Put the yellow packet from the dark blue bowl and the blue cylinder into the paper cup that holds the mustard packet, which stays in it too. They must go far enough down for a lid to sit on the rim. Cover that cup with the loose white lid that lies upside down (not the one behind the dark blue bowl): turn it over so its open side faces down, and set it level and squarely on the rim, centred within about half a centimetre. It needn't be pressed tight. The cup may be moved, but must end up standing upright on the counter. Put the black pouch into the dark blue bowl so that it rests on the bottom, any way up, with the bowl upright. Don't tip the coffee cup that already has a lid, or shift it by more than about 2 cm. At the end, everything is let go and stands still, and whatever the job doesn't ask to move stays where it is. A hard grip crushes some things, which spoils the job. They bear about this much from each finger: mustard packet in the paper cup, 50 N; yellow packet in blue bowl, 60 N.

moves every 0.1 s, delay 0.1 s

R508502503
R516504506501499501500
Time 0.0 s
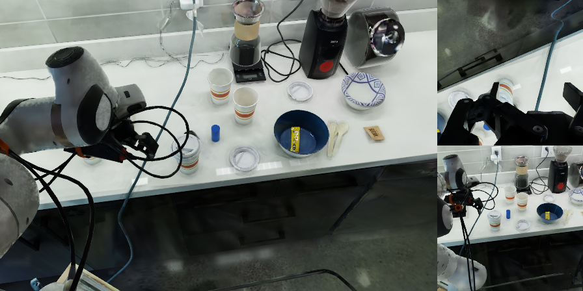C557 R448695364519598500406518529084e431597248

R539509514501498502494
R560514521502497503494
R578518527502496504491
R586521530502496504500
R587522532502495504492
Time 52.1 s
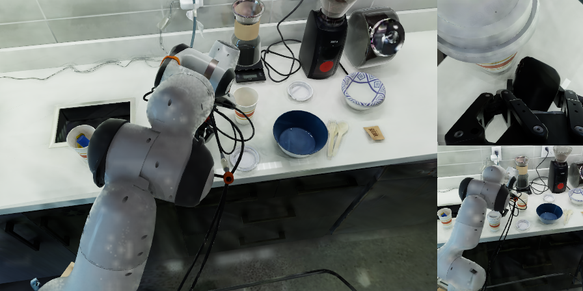C557 R474739403465585461427501568050e472630324

R558444513509500493490
R564441506509499493490
R567440500509499492490
R572451498510499492490
R574463497510499492490
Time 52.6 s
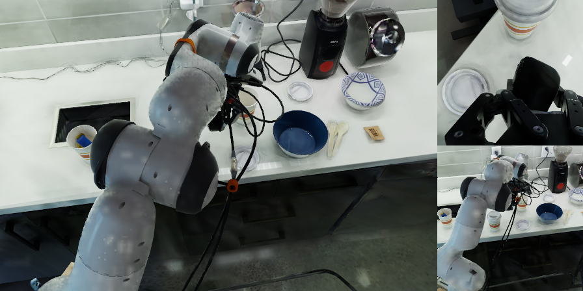C557 R496721409474592470427502569050e474627321

R579480497509499492490
R583492500510499492490
R586504504511499492490
R587512507512498492490
R586525509512498491490
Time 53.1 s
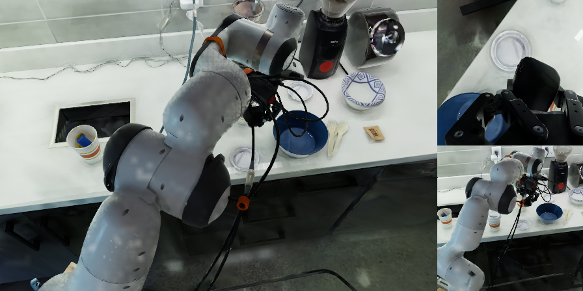C557 R529711407486597482428502569050e481627316

R584533510512498491490
R577540511511499491490
R570544511511499491490
R553545510509499492490
R538544509508498494490
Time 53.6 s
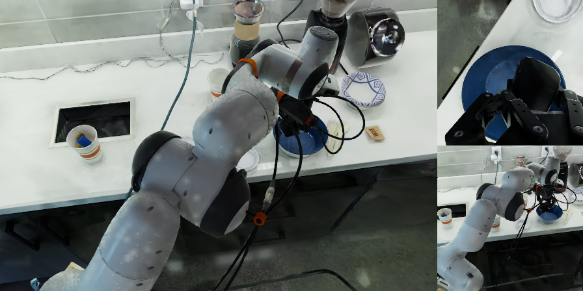C557 R558724407496600493428502569050e489635317

R522537508506498495490
R513531507505499496490
R508521505504499497490
R505515502503499498490
R504508500503499498490
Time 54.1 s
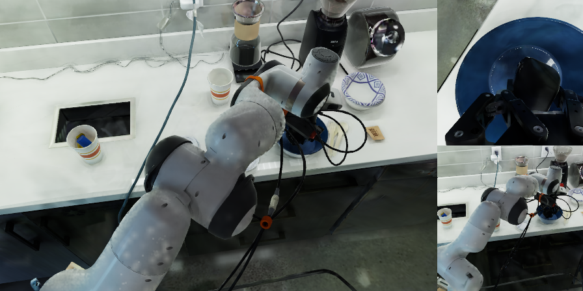C557 R564737409500600497427502569049e492641319

R504503500503499499490
R504501500503499499530
R504501499503499499530
R504501499502499499530
R504501499502499499522
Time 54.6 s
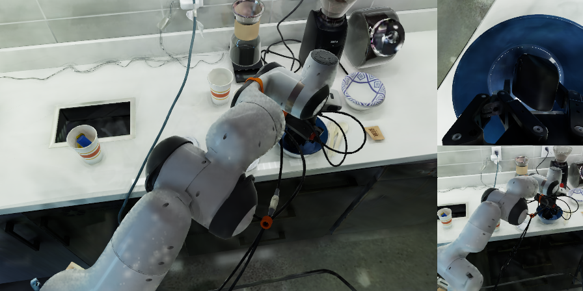C557 R564738409500600498427502569062e493642319

R502501498502500499513
R501501498
R499500497
R497497498
R496496499
